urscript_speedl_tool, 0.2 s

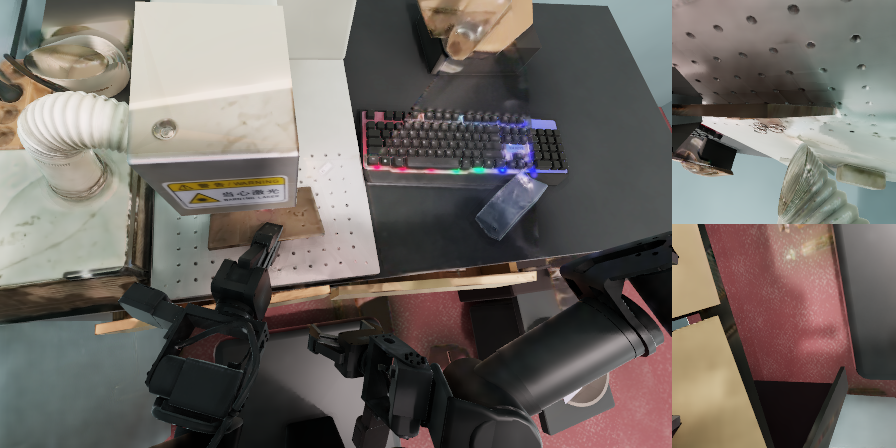R 84 610 -12, -34 86 39, -94 -34 -7, 100. L -33 454 121, 28 38 88, -6 -91 41, 7. Camera 497, 13 95 30, 99 -14 0

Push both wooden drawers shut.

speedl(in_tool([0.000, 0.000, 0.000, 0.00, 0.00, 0.00]), a=5) # right
rq_move(20) # right
speedl(in_tool([0.011, 0.015, 0.042, -0.02, -0.03, 0.00]), a=5) # left
rq_move(255) # left
